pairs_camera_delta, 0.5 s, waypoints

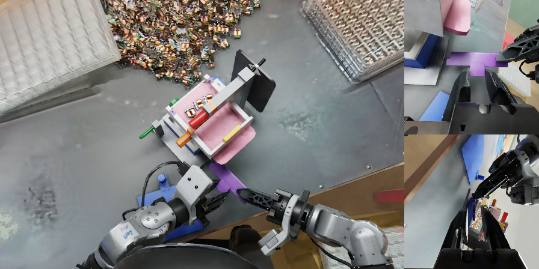R 82 115 647, -84 -26 48, -42 -26 -87, 22. L 37 110 663, 74 -27 62, 63 61 -48, 26. Camera 718, 0 -28 -96

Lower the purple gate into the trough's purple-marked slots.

R: position x=-1 y=+0 z=+2 rotation rx=-0.1 ry=+0.2 rz=-0.1 grip=-1 | L: position x=+3 y=+0 z=-3 rotation rx=+0.2 ry=+0.9 rz=+0.1 grip=-26
